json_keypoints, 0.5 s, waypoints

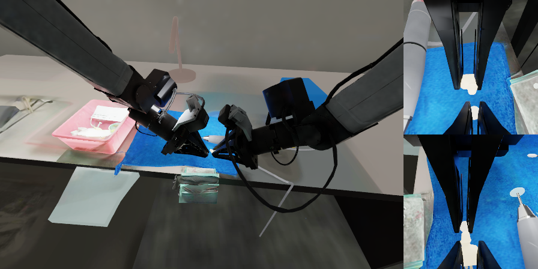R 285 -59 27, 21 81 -54, 97 -26 -1, 14. L 291 -22 22, -22 -80 -55, -97 26 1, 8. Camera 0 -3 339, 75 -3 -67, -3 -100 2
{"right": {"points": [260.1, -156.2, 91.7, 269.0, -54.3, 26.7, 301.9, -63.0, 26.5]}, "left": {"points": [318.2, 74.3, 88.3, 277.6, -18.2, 22.0, 304.9, -25.6, 21.6]}}

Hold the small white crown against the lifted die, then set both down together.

{"right": {"points": [258.3, -157.1, 88.7, 268.8, -56.2, 23.0, 296.5, -63.5, 22.5]}, "left": {"points": [317.1, 75.0, 84.6, 276.9, -17.5, 18.1, 302.4, -24.4, 17.6]}}
